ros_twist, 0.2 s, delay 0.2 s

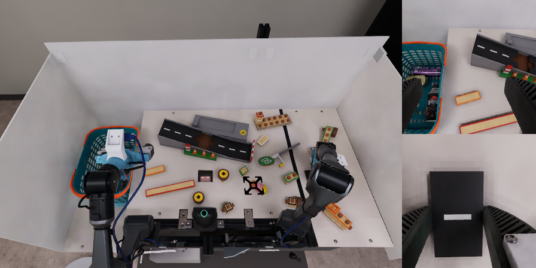R 233 -478 14, 0 -26 -97, -100 -5 1, 56. L 205 290 325, 78 -1 -62, 1 -100 2, 94. Camera -196 35 1006, 56 2 -83, 0 -100 -2

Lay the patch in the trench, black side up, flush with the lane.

right_twist: {linear: {x: 0.014, y: -0.003, z: 0.087}, angular: {x: 0.00, y: 0.01, z: 0.01}}
right_gripper: {position: 0.015}
left_twist: {linear: {x: 0.000, y: 0.000, z: 0.000}, angular: {x: 0.00, y: 0.00, z: 0.00}}
left_gripper: {position: 0.094}
